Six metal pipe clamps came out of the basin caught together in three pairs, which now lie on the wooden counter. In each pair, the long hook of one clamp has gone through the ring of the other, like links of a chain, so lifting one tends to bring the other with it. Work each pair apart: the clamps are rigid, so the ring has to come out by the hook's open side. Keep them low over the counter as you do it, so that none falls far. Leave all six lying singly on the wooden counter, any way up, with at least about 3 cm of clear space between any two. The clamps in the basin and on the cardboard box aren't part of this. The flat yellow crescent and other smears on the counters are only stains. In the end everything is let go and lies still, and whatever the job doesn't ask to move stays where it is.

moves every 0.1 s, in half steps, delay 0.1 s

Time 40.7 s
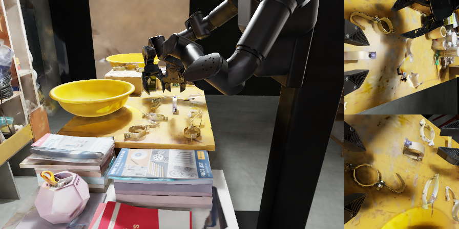C522 R481604578522581445404510475076e538518600 L506587544506569572600501491045e537542423

R493484508 L495472463
R493480510 L497464449
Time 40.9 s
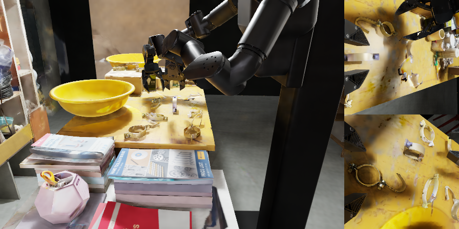C522 R481603579522581445404510475076e539517601 L506584540506569572600502491045e537541419

R492476514 L491458439
R491482508 L493474462
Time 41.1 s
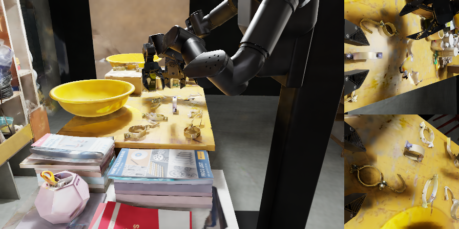C522 R481601580522581445404510475076e539517602 L506580535506569572600501491045e538540415

R493482508499502504500 L493476460
R493480508 L497466449499500498500
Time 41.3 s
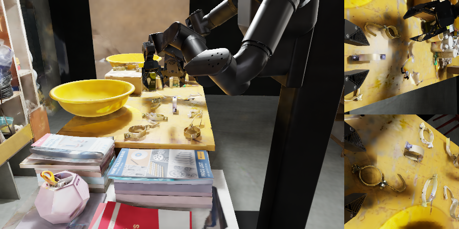C522 R480600581522581445404509475076e539516602 L505577531506569572600502491045e538538411

R494478513 L490462436
R496486507 L491476462
